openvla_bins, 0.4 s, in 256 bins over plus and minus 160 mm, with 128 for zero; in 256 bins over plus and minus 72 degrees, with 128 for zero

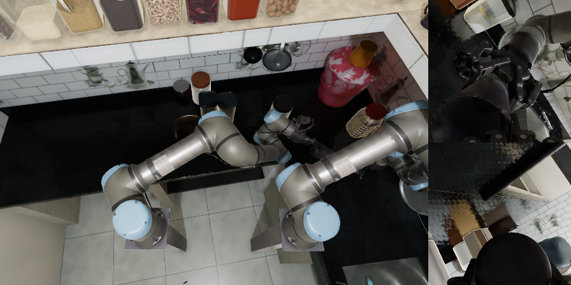R 593 68 1249, -95 0 33, -28 52 -81, 67. L 538 31 1210, 85 52 12, 12 4 -99, 6. Camera 1276, 0 -46 -89

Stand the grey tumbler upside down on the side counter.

128 128 128 128 127 128 78 127 128 127 128 128 128 73
